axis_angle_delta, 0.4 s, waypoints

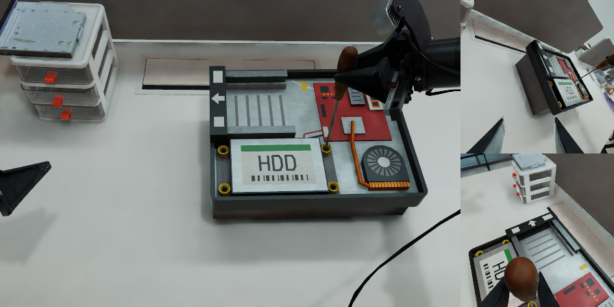R 420 -166 274, 36 80 -47, 90 -43 -4, 23. L 297 240 213, 71 -64 -29, -31 -65 69, 44. Camera -11 -3 701, 57 -1 -82, 0 -100 2

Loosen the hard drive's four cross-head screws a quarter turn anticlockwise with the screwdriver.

right position: -0.3 0.0 -0.5; rotation: -0.04 -0.01 1.00 15.8; gripper: 0.0
left position: 0.0 0.0 0.0; gripper: 4.4
